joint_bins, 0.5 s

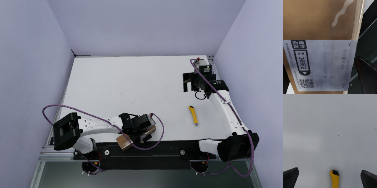R joints 7 73 70 -44 4 -2, 332 -279 212, 72 1 -70, 10 -99 9, 95. L joints -72 84 49 -38 -2 -12, 88 53 40, 16 -28 -95, -85 -53 1, 95. Camera -173 26 952, 52 -1 -86, -1 -100 1

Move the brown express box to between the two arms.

128 128 128 128 128 128 255 128 128 128 128 128 128 254
